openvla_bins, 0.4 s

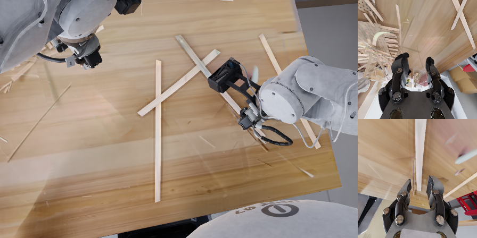R 157 -7 893, -18 17 97, 71 -66 25, 40. L -178 -119 710, -17 17 97, 66 76 -1, 40. Camera 857, 18 -17 -97

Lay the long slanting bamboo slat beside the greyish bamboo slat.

160 111 123 123 130 147 87 128 128 128 128 128 128 87
